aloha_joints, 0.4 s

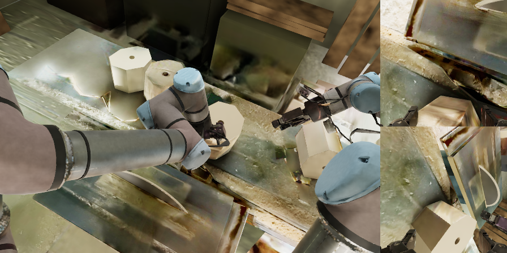R joints 72 -59 75 -77 -53 -65, 644 -247 189, -18 69 -70, -55 52 65, 88. L joints 48 -68 101 -137 -100 -50, 546 -21 123, 8 -29 -95, -12 95 -30, 88. Camera 18 -4 868, 62 5 -78, 22 -97 11
[0.839, -1.182, 1.757, -2.396, -1.741, -0.877, 1.00, 1.264, -1.024, 1.304, -1.348, -0.931, -1.142, 1.00]

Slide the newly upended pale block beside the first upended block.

[0.714, -1.212, 1.811, -2.434, -1.511, -1.079, 1.00, 1.205, -1.115, 1.422, -1.471, -0.920, -1.239, 1.00]
